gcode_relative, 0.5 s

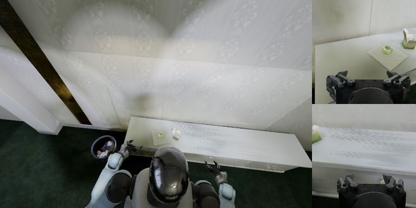R 311 -438 345, 82 7 -57, 9 -100 1, 77. L 371 220 432, 72 -36 -59, -41 -91 5, 103. Camera -76 48 1556, 63 4 -77, 10 -99 3

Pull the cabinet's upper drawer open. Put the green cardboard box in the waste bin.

T1 G91 G1 X3.4 Y-45.3 Z-54.8 A0.3 B0.0 C-4.2 S63.3
T2 G91 G1 X32.3 Y-64.6 Z-8.2 A-2.0 B0.8 C-5.8 S98.3
